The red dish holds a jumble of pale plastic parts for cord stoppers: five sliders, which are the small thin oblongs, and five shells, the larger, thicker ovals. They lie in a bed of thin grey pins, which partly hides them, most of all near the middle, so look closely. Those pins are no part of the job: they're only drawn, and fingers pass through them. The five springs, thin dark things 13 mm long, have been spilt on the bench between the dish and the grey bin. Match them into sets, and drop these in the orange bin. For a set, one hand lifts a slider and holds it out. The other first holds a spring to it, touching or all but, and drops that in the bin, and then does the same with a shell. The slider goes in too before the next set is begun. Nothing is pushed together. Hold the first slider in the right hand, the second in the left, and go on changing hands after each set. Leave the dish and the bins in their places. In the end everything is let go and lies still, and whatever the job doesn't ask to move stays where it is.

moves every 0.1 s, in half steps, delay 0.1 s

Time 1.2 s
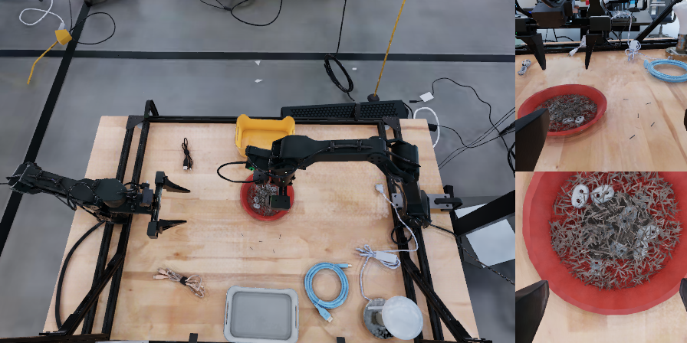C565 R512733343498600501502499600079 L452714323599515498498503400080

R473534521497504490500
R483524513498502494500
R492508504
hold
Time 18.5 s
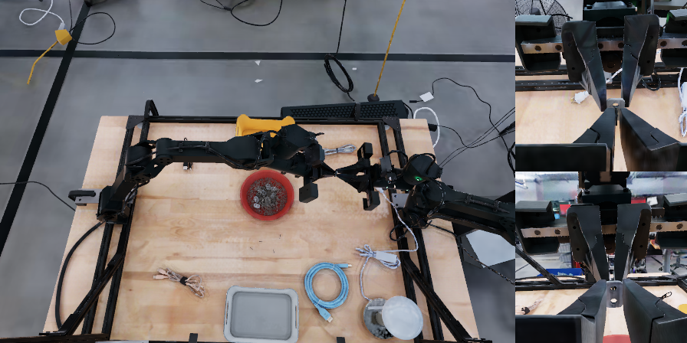C565 R551694337401486505505500600008 L550695338589546497496500400001

hold
hold
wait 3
L480502507500498498506
L461504516500496496500
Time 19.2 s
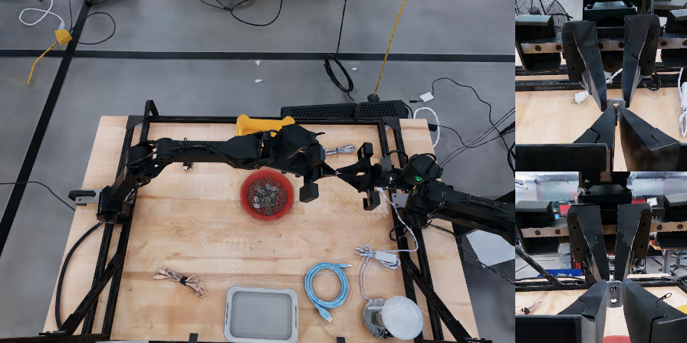C565 R551694337401486505505500600008 L549696339589546497497500400001

L442512537500492508500
L433512553497488520500
L433518563497484524500
L436524565497482524500
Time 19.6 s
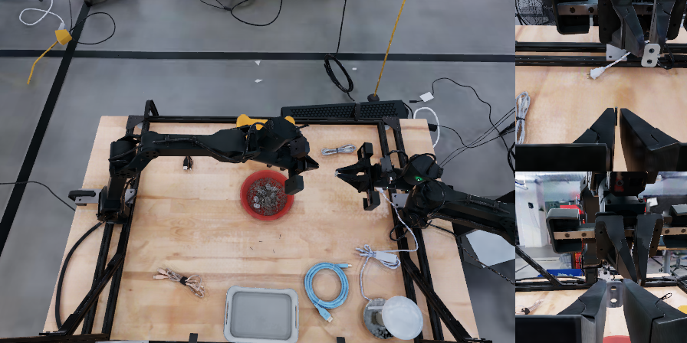C565 R551694337401486505505500600008 L537698348584555503504499400001

L440526567497482524500
L442528567497482526500
L444530569497480526500
L446532569495480528500
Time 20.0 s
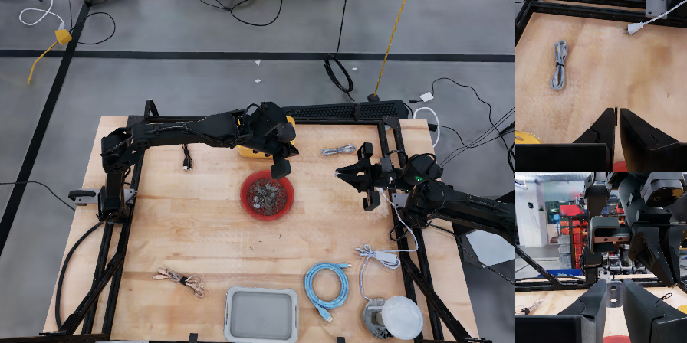C565 R551694337401486505505500600008 L523705363570570513519499402001

L448534567493480528500
L450536567493480528500
L452542566493480526500
L454544568493480526500
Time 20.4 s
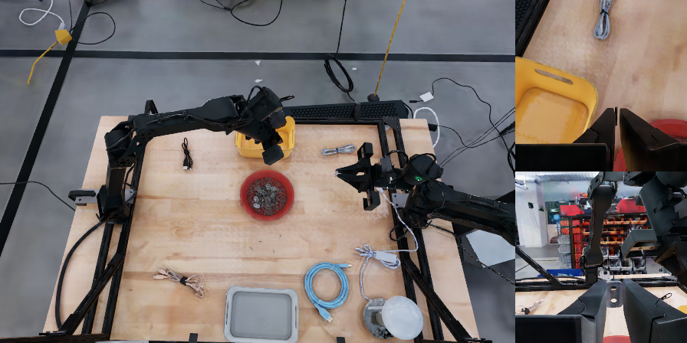C565 R551694337401486505505500600008 L513713377553583517533499405001

L456550566493480526500
L459552562493480524500
L461560558491482522500
L465564554491484520500
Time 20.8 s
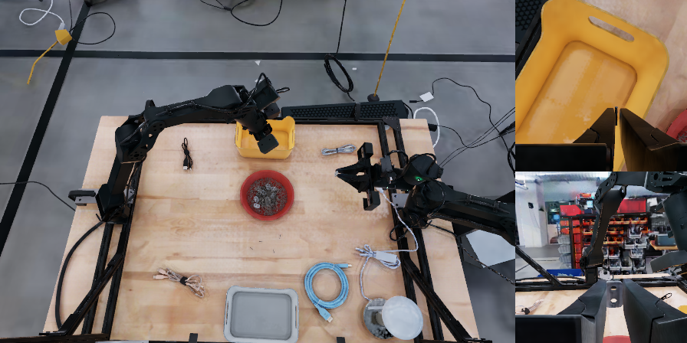C565 R551694337401486505505500600008 L506723388538591518544500410001

L472572545493488514500
L478578539496490508500
L489572523498494504500
L495558512
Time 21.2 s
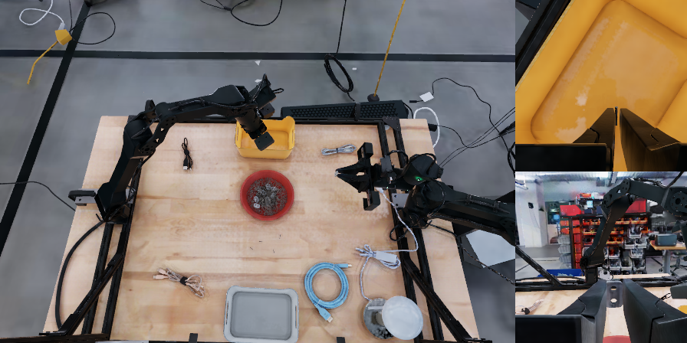C565 R551694337401486505505500600008 L501739396530594517550500414001

L500530502
L500508500
hold
hold
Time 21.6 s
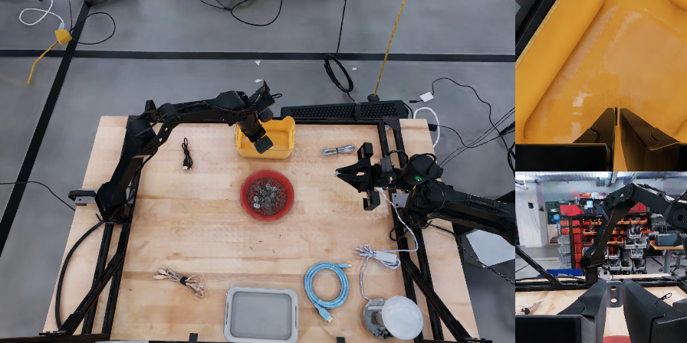C565 R551694337401486505505500600008 L501743396530594517550500414001

hold
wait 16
L500478496500500500522
L498458494500500500522
L498434460506522502515
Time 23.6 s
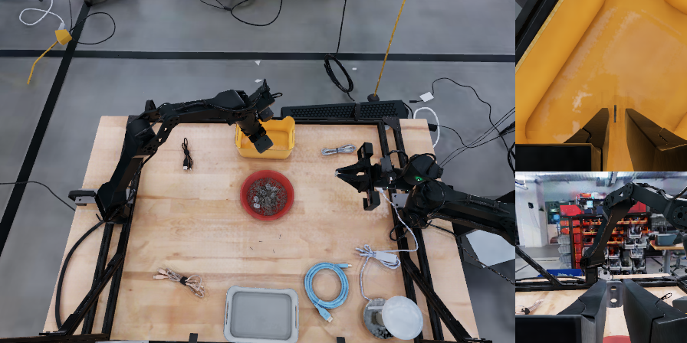C565 R551694337401486505505500600008 L501737394530594517549500413021

L496424426512542505500
L495450404517570511500
L495476400523586513500
L493502405521596521500
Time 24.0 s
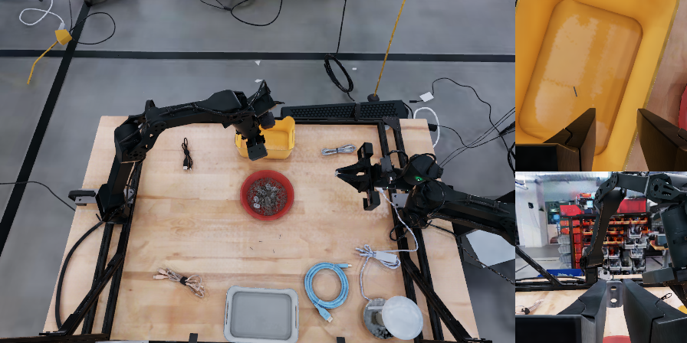C565 R551694337401486505505500600008 L500728376531594513500513401022

L495510410519598525500
L494518416517600527500
L494524418515600527500
L494536418511598529500
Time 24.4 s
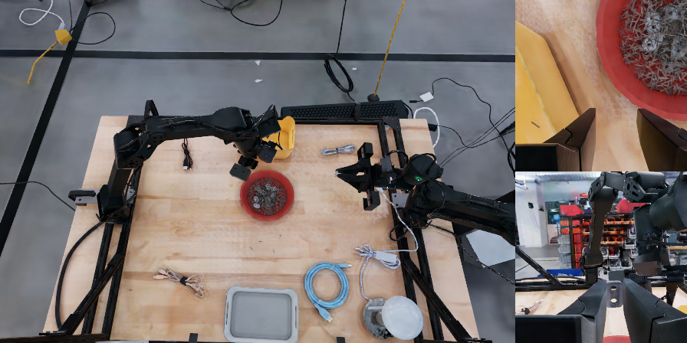C565 R551694337401486505505500600008 L499731361520598505441517421022

L494544418507598528500
L494562420503588526500
L494576424501576524500
L495572450501544516500
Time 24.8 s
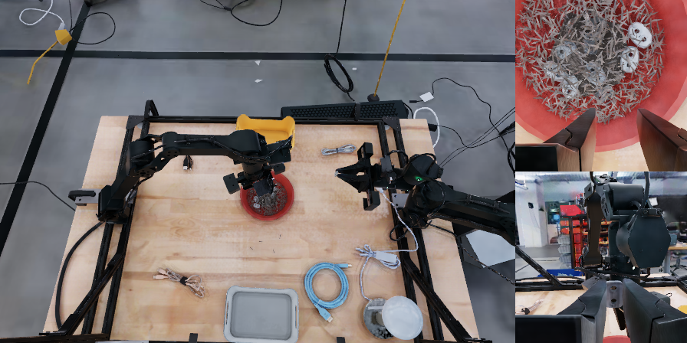C565 R551694337401486505505500600008 L498744343502600499403501475022

L497558476500516508500
L500530496
L500510498
hold
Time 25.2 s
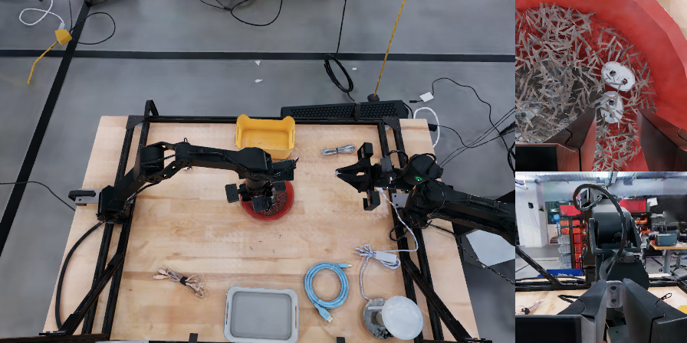C565 R551694337401486505505500600008 L497750342499600499402499478022

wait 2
L504506502
L506514502
L506516500
L502516500
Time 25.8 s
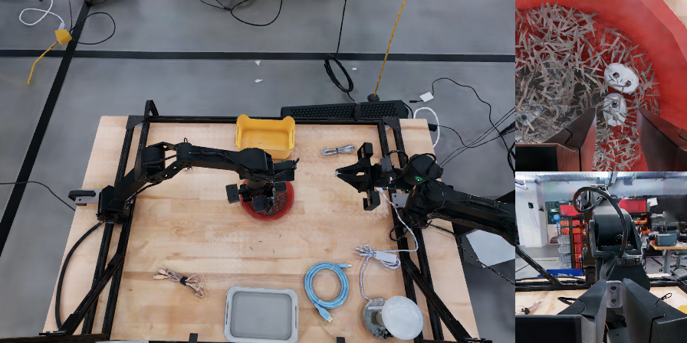C565 R551694337401486505505500600008 L498752342500600499402499478022

L500512500
L498512500
L500506500500500500478
L498504500500500500478
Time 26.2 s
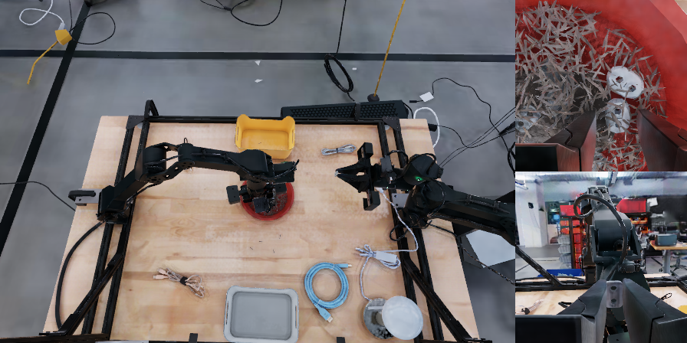C565 R551694337401486505505500600008 L499753342501600499402500478012

L498504500500500502489
L496504500500500502488
L498504500500500500488
L500482498500496498490
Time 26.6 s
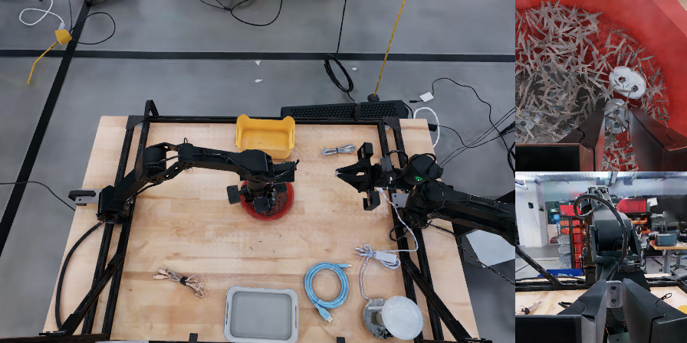C565 R551694337401486505505500600008 L499753342501600499403501478012

L504458498500490494490
L524416497497468474490
L538384496494450458490
L556376495485434445490
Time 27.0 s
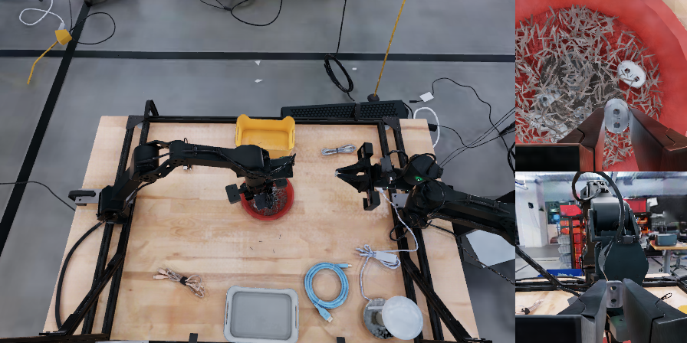C565 R551694337401486505505500600008 L503739341516599500410514459012

L562384493479430441490
L568392494469430438490
L572396494461434436490
L581400492451440437490
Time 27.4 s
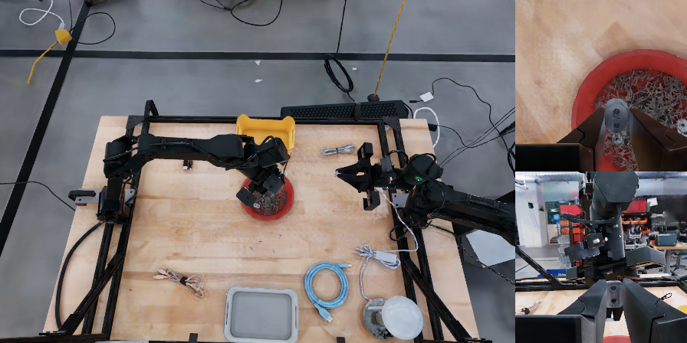C565 R551694337401486505505500600008 L516718340555584500451532419012

L585402492445446437490
L597406491445456443490
L609410492445464447490
L602434493462480460490
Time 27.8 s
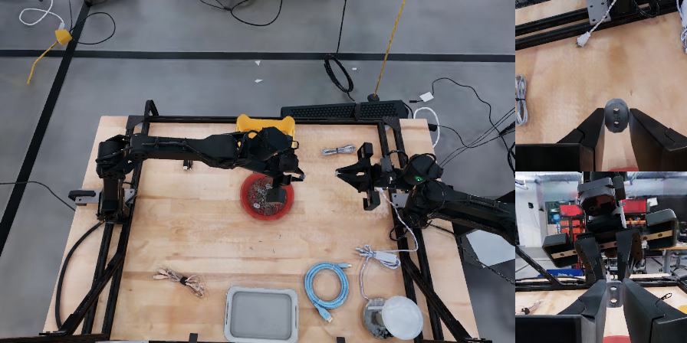C565 R551694337401486505505500600008 L536700339584555499492509401012

L593460493479492473490
L558484495492498492490
L532494496498500502490
L512494499
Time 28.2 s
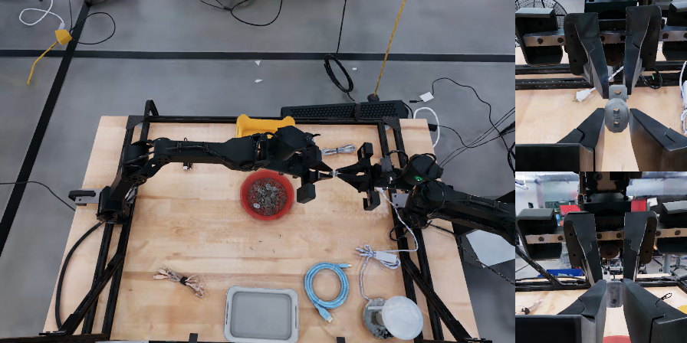C565 R551694337401486505505500600008 L549696338588547497497500400012

L504496500
hold
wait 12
L482498507
L463500516500498496490
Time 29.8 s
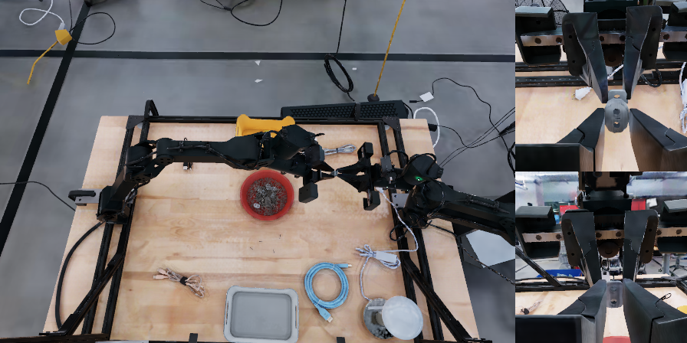C565 R551694337401486505505500600008 L549696339588547497497500400012

L433514549497488510490
L412522577497480524490
L407530599496474534490
L410540609494472538490
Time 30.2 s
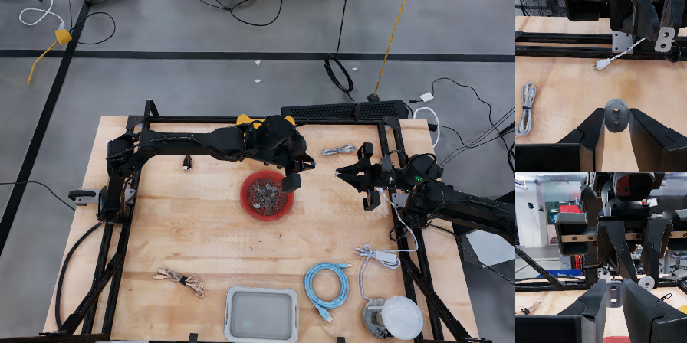C565 R551694337401486505505500600008 L533701352581558506508499400012

L416546610492470540490
L420550610490468542490
L426556608490468542490
L430566608488468541490
